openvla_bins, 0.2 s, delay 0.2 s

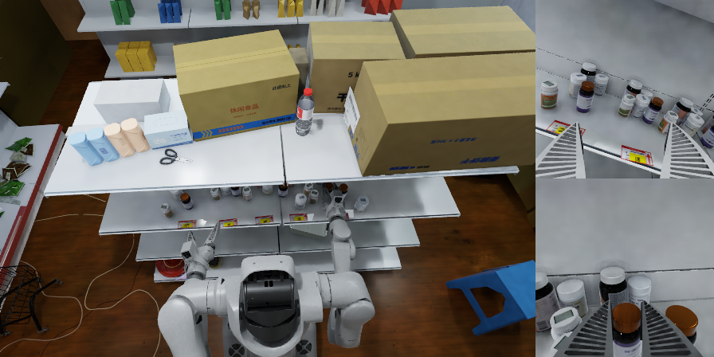R 301 34 1406, 3 -60 80, 100 3 -2, 40. L -269 215 1220, -5 -58 82, 93 -32 -17, 119. Camera 1304, -1 -55 -84

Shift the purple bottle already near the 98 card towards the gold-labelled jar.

128 128 128 128 127 128 117 128 128 128 128 128 128 253
